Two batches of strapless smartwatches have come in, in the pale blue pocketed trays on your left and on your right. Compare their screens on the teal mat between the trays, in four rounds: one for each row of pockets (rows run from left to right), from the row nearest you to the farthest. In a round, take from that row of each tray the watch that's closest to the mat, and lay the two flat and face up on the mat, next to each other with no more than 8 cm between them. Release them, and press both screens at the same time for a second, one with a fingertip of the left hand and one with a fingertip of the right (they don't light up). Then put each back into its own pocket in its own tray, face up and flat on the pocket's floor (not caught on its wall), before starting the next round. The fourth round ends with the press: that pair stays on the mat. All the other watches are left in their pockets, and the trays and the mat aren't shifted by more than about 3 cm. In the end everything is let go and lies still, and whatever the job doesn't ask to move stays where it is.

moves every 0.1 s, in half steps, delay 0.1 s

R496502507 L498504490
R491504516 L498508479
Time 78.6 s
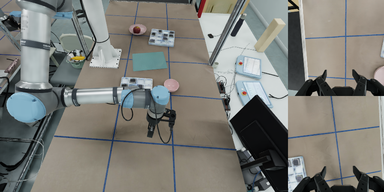C555 R516702336492600495481493402088 L542693744494599511491510401088

R480510539 L496516452
R469516559501498499500 L495524427499500499500
R454522586501496499500 L491534393
R442528608503496497500 L489542366496500499500
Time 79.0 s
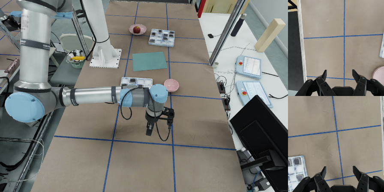C555 R513703341492600495481493402088 L542695738494599511491510401088

R430532632503494497500 L487552336494500497500
R421536651504494496500 L485558312494500497500
R411538667503494494500 L483562291493500496500
R405540680503494494500 L481566276493500496500
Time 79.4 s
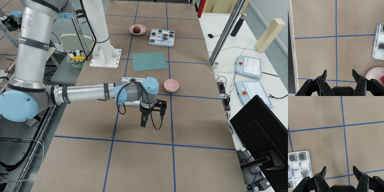C555 R505708357493600496483495402088 L541701718495599509491509401088

R398540690503492494500 L479566263493500496500
R394540697504492496500 L477566256493500496500
R391536700504492496500 L477562250493500496500
R391534700504492496500 L477558247493500496500
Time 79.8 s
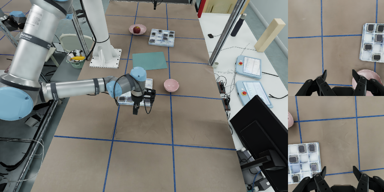C555 R493713380496600496486496401088 L538710690497600506492506401088

R394530697504494496500 L476552252493500496500
R395526693505494494500 L477544256493500496500
R402518682505494494500 L478534270493500496500
R406512672504494496500 L480524283493500496500
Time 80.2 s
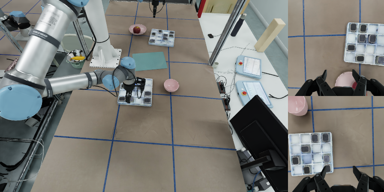C555 R481717403498600497489497401088 L536716661498600504492504400088

R418506654504494496500 L482514307494500497500
R425502638503496497500 L484508328494498497500
R438500612 L486504360
R452500592503498497500 L490502386
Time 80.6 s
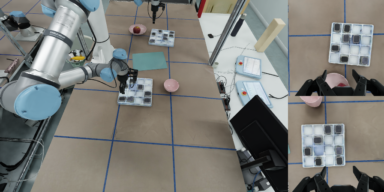C555 R471718421499600499491498400088 L534718638500600501492501400088

R466498565 L492500421
R479498543 L494500448
R488498524 L496500469
R495498514 L497500483
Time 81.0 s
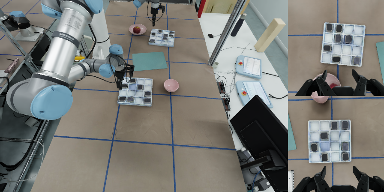C555 R467718428500600499492499400088 L533718629500600501493501400088

R497498509 L498498490
R500498506 L500498494
R502498504
hold
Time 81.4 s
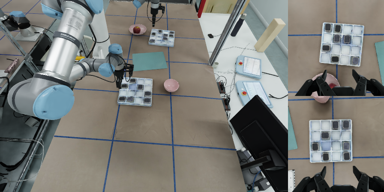C555 R466718429500600500492500400088 L533718628500600500493500400088

hold
hold
hold
hold
R500514511500498500460 L498514484500502500460
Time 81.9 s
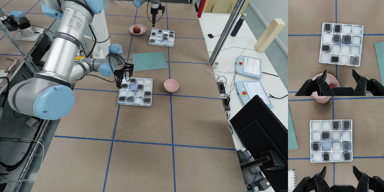C555 R467718429500600500492500400088 L533718628500600500493500400088

R501526523500496500460 L496528466500504500460
R501554548500492500460 L494558428500508500460
R501578569500488500490 L493582397500512500490
R502598588499486501468 L491604373500514500466
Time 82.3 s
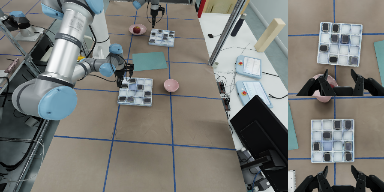C555 R467721433500600500494500400065 L533722623500600500490500400065

R501610598499486501482 L489616357500516500482
R502604588499488501500 L489610372500514500500
R501594575500490500500 L490598391500512500500
R500566552500492500500 L494570425500508500500
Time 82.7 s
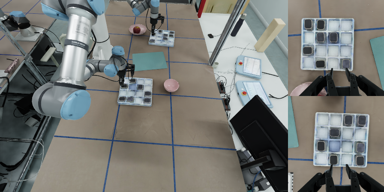C555 R468734444500600500499500400047 L532735607500600500484500401047

R498544531 L494546453
R498524517 L496526475
R499514507 L498514487
R499508504 L500508494
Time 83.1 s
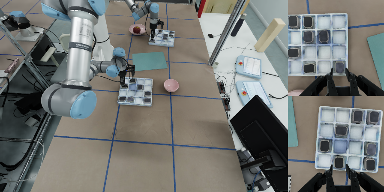C555 R468739448500600500502500400047 L531740601500600500482500402047

R499504501 L500506497
hold
hold
hold
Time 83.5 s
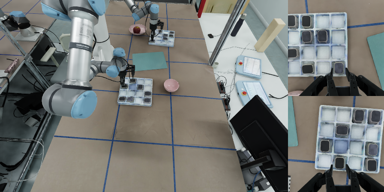C555 R467739448500600500502500400047 L531741601500600500482500402047

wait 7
R503504497 L500502500
R506508497 L501506501
R507518498 L501514501500498500500
R506526497 L501524501
R504526501 L500526500
R503526503 L500528500
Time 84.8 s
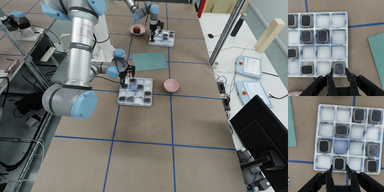C555 R468741447500600500502500400047 L531742601500600500483500401047

R501520501 L499520499
R501514501 L499514499
R500510503 L499510499
R500506503 L500506497
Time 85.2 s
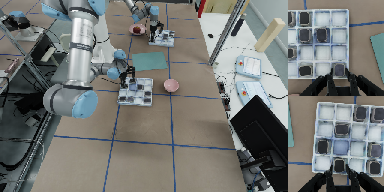C555 R468743447500600500502500400047 L531744601500600500483500401047

R500504503 L500504497
hold
hold
hold
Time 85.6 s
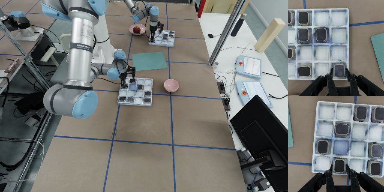C555 R468744448500600500502500400047 L531745601500600500483500401047

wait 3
R500500500500502500460 L499500501500500500460
R500500500500502500460 L499500501500500500460
R500500500500502500460 L500500503500500500460
L500500503
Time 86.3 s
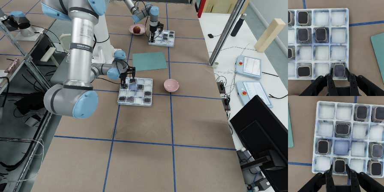C555 R468744448500600500501500400038 L531745601500600500483500401039

R500500500500502500463 L500500503500500500462
R499498499500502500466 L501500501500500500462
R499498499500500500466 L501500501500500500462
R499498499500500500466
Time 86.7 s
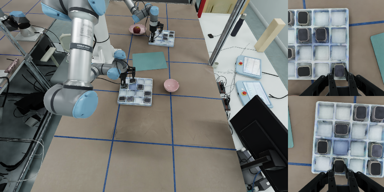C555 R468744448500600500501500400034 L531745601500600500483500401039

hold
hold
R500498497500500500471
R499498499500500500474
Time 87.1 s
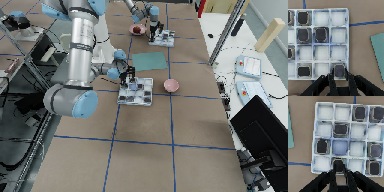C555 R468743448500600500501500400022 L531745601500600500483500401039

R499498499500500500478
R499500499500500500483
R499500499500500500487
R500500497500500500491
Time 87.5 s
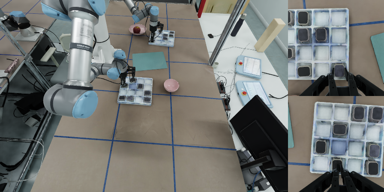C555 R468743448500600500501500400005 L531745601500600500483500401039

R500500497500500500495
hold
hold
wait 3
R500498500500500500540
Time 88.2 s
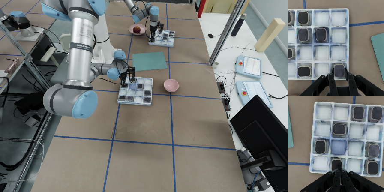C555 R468743447500600500501500400000 L531745601500600500483500401039

R500498500500500500540
R500498500500500500540
R500498500499500501540
R500494500499500501537
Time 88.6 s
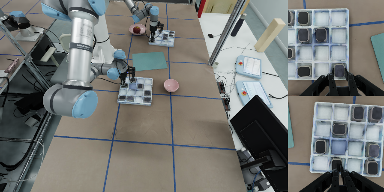C555 R468743447500600500501500400023 L531745601500600500483500401039

R500490500499500501523
R500482503500500500509
R500476503500500500507
R500474503
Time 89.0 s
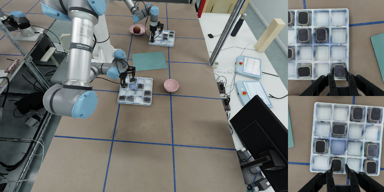C555 R468742447500600500501500400047 L531745601500600500483500401039

R500476500
R500482500
R500488500
R500494500
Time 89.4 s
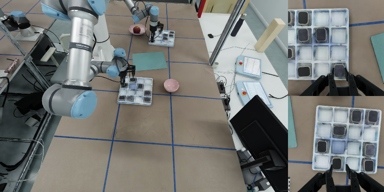C555 R468739448500600499501499400047 L531745601500600500483500401039

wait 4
R499504504500498500500
R499504510500496500500
R499506516500494500500
R499510518500492500500
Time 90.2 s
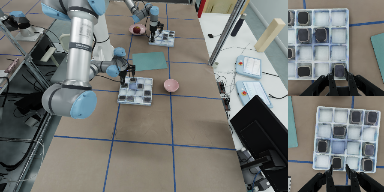C555 R468738448500600499501499400047 L531745601500600500483500401038

R499508516500494500500
R500508511
R499506507
R500504506
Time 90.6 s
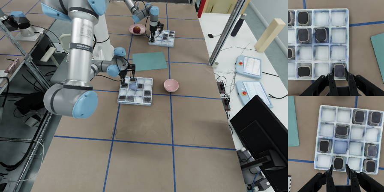C555 R468739449500600499504499400047 L531745601500600500483500401038

R500502503
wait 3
R500506503
R500510503
R500518503
R501524501501502499500
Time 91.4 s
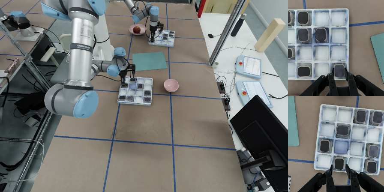C555 R468740450500600499504499400047 L531745601500600500483500401038

R500524500
R500524500
R500518500
R500512500
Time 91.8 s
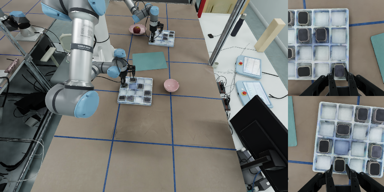C555 R468743450500600500503500400047 L531745601500600500483500401038

R500506500
hold
hold
hold
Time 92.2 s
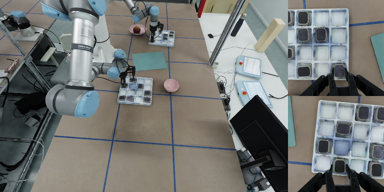C555 R468744450500600500503500400047 L531745601500600500483500401038

hold
hold
R500500500499500501460
R500500500499502501460
R500500500499502501460
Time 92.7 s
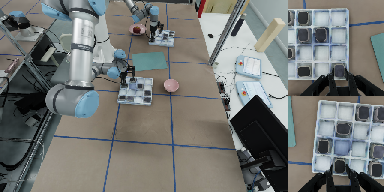C555 R468744450500600500503500400047 L531745601500600500483500401038

hold
R501498501500500500462
R500500500500500500463
R500500500501500499463
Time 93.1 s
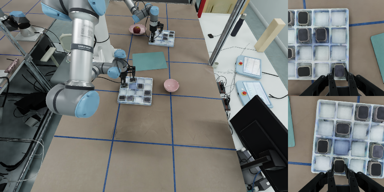C555 R468744450500600499502499400037 L531745601500600500483500401038

R500500500501500499463
hold
hold
hold
hold
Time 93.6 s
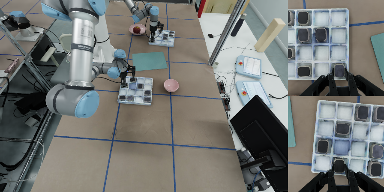C555 R468744450500600500502500400037 L531745601500600500483500401038

R499500499500500500514
R499500499500500500511
R499500499499500501511
R500500500499500501511
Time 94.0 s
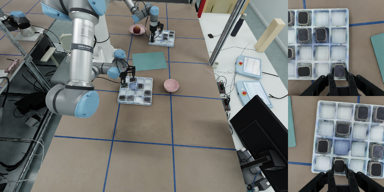C555 R468744450501600500502500400036 L531745601500600500483500401038

R500494500499500501511
R501490501
R503480503
R503472503
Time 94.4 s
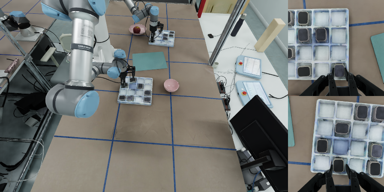C555 R468744450500600499502499400047 L531745601500600500483500401038

R503472503
R501474501
R503480500
R503486500
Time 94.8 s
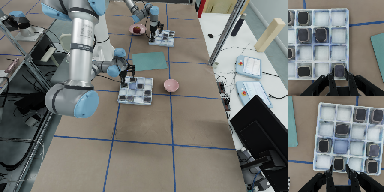C555 R468741450500600499502499400047 L531745601500600500483500401038

R503492500
R503496500
hold
hold
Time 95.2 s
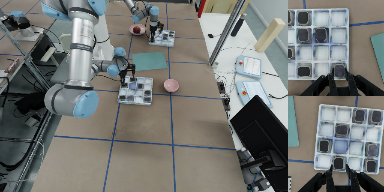C555 R468740450500600499502499400047 L531745601500600500483500401038

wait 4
R500504503500498500500
R500508506500496500500
R500518506
R500526506500494500500
R499528504
R499530504
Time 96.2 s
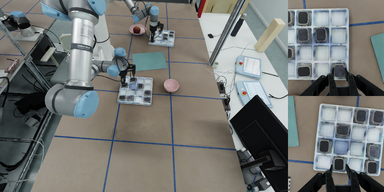C555 R468741450500600499504499400047 L531745601500600500483500401038

R499522501
R499516501
R499510501
R500506503
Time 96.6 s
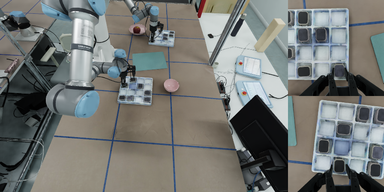C555 R468744450500600499505499400047 L531745601500600500483500401038

R500504503
hold
hold
hold
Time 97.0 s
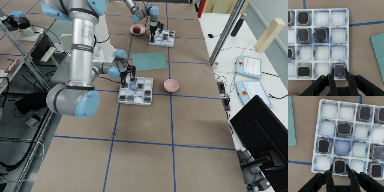C555 R468744451500600499505499400047 L531745601500600500483500401038

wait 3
R499500499500500500460
R499500499500500500460
R500500500500500500460
hold
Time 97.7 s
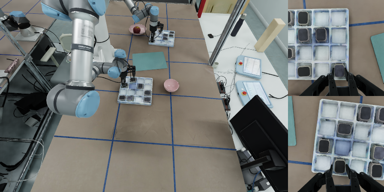C555 R468744451500600499505499400039 L531745601500600500483500401038

R499500499500502500462
R500498497500502500462
R500498497500500500462
R500490497 L500492500
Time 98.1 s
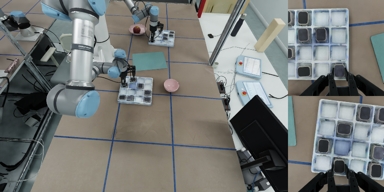C555 R468744451500600500505500400038 L531745601500600500483500401038

R499482499 L500484500
R504468504500506500490 L498468496500494500490
R509454511500512500465 L497454492500488500490
R500500500500500500469 L500500500500500500490
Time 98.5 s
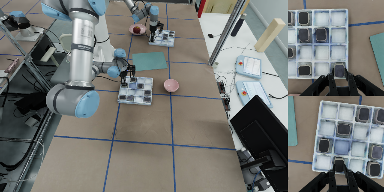C555 R468742451500600500504500400026 L531743601500600500484500401039

R500500500500500500474 L500500500500500500490
R499508499500498500479 L501508501
R499508499500498500484 L501508501
R499504499500498500488 L500504500
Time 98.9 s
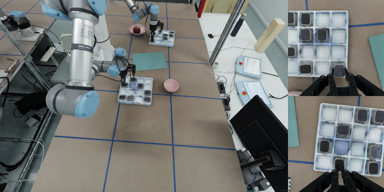C555 R468741451500600500504500400007 L531742601500600500484500401039

R500502500500498500493
hold
hold
hold
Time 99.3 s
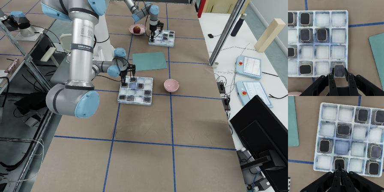C555 R468742451500600500504500400000 L531743601500600500484500401039

hold
hold
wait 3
R500500500500500500540
R500500500500500500540
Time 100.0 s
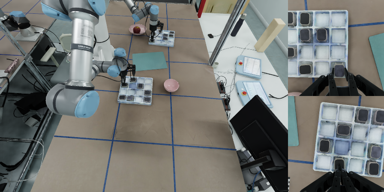C555 R468742451500600500505500400000 L531743601500600500484500401039

R500500500500500500540
R500500500500500500540
R500500500500500500537
R500500500500500500523
